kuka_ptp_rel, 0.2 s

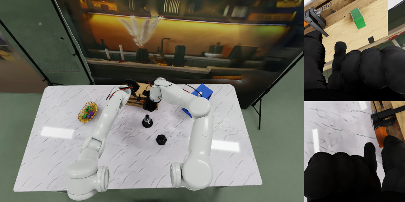R joints 2 -73 -27 -64 -160 24 -64, 534 -21 163, 72 33 -62, 68 -16 71, 22, tips 1 -130 191, 5 -172 192, 10 -130 121, 20 -128 110, 29 -125 98. L joints 53 -79 -61 -86 77 -7 -52, 577 41 217, -11 -17 -98, 99 -2 -11, 28, tips -43 137 183, -39 184 183, -16 137 116, -2 136 108, 9 134 100. Camera -108 -41 1298, 50 -2 -87, -4 -100 0

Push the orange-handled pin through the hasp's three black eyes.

R: PTP_REL {A1 4.16, A2 3.78, A3 -1.32, A4 -7.64, A5 1.54, A6 -2.26, A7 0.25}
R: GRIP(60.0)
R: SET_thumb({thumb_x -19.2, thumb_y 19.1, thumb_z 5.9})
R: SET_index({index_x -15.6, index_y -17.5, index_z 6.8})
L: PTP_REL {A1 2.24, A2 2.45, A3 -1.66, A4 -6.44, A5 -1.72, A6 -0.33, A7 -3.07}
L: GRIP(59.7)
L: SET_thumb({thumb_x -13.2, thumb_y -13.1, thumb_z 0.9})
L: SET_index({index_x -11.7, index_y 12.3, index_z 1.9})
